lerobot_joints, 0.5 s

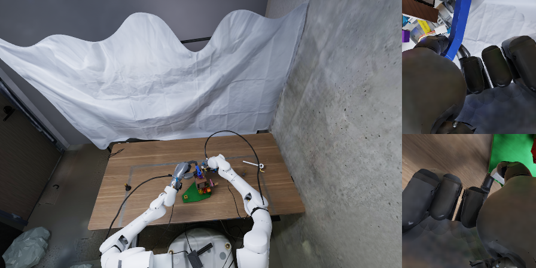R joints -6 -29 -54 -74 -29 -3 58, 576 -53 66, -42 -13 -90, -88 -17 43, 10, tips -64 -156 216, -65 -174 218, -31 -144 124, -10 -148 121, 4 -149 111. L joints 34 46 50 -116 8 15 22, 564 -20 252, 34 -81 -48, 93 24 27, 12, tips -46 150 222, -45 170 222, -23 143 133, -4 147 129, 11 154 118. Camera -90 -40 1311, 67 -1 -75, -6 -100 -3
{"right_j1.pos": -6.2, "right_j2.pos": -28.6, "right_j3.pos": -54.4, "right_j4.pos": -74.3, "right_j5.pos": -29.2, "right_j6.pos": -2.8, "right_j7.pos": 57.8, "right_grip.pos": 10, "right_thumb_x.pos": -63.7, "right_thumb_y.pos": -156.0, "right_thumb_z.pos": 216.0, "right_index_x.pos": -64.8, "right_index_y.pos": -174.5, "right_index_z.pos": 217.5, "right_middle_x.pos": -31.4, "right_middle_y.pos": -143.9, "right_middle_z.pos": 124.3, "right_ring_x.pos": -10.0, "right_ring_y.pos": -148.2, "right_ring_z.pos": 121.3, "right_little_x.pos": 4.3, "right_little_y.pos": -149.5, "right_little_z.pos": 110.8, "left_j1.pos": 33.8, "left_j2.pos": 45.7, "left_j3.pos": 50.3, "left_j4.pos": -116.4, "left_j5.pos": 8.3, "left_j6.pos": 15.2, "left_j7.pos": 21.6, "left_grip.pos": 13, "left_thumb_x.pos": -46.4, "left_thumb_y.pos": 149.6, "left_thumb_z.pos": 221.8, "left_index_x.pos": -45.2, "left_index_y.pos": 170.2, "left_index_z.pos": 222.2, "left_middle_x.pos": -22.8, "left_middle_y.pos": 143.2, "left_middle_z.pos": 133.2, "left_ring_x.pos": -3.5, "left_ring_y.pos": 147.1, "left_ring_z.pos": 129.3, "left_little_x.pos": 10.6, "left_little_y.pos": 154.3, "left_little_z.pos": 117.6}

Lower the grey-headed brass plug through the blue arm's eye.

{"right_j1.pos": -6.2, "right_j2.pos": -28.6, "right_j3.pos": -54.6, "right_j4.pos": -74.4, "right_j5.pos": -29.1, "right_j6.pos": -3.0, "right_j7.pos": 57.7, "right_grip.pos": 24, "right_thumb_x.pos": -67.1, "right_thumb_y.pos": -150.6, "right_thumb_z.pos": 218.1, "right_index_x.pos": -66.1, "right_index_y.pos": -177.7, "right_index_z.pos": 218.7, "right_middle_x.pos": -31.4, "right_middle_y.pos": -144.0, "right_middle_z.pos": 124.1, "right_ring_x.pos": -9.9, "right_ring_y.pos": -148.0, "right_ring_z.pos": 121.6, "right_little_x.pos": 4.2, "right_little_y.pos": -149.7, "right_little_z.pos": 110.6, "left_j1.pos": 33.9, "left_j2.pos": 45.6, "left_j3.pos": 50.4, "left_j4.pos": -116.0, "left_j5.pos": 8.5, "left_j6.pos": 14.8, "left_j7.pos": 21.9, "left_grip.pos": 25, "left_thumb_x.pos": -49.0, "left_thumb_y.pos": 145.6, "left_thumb_z.pos": 224.0, "left_index_x.pos": -47.2, "left_index_y.pos": 175.1, "left_index_z.pos": 224.5, "left_middle_x.pos": -22.8, "left_middle_y.pos": 143.3, "left_middle_z.pos": 133.0, "left_ring_x.pos": -3.5, "left_ring_y.pos": 147.1, "left_ring_z.pos": 129.3, "left_little_x.pos": 10.5, "left_little_y.pos": 154.5, "left_little_z.pos": 117.4}
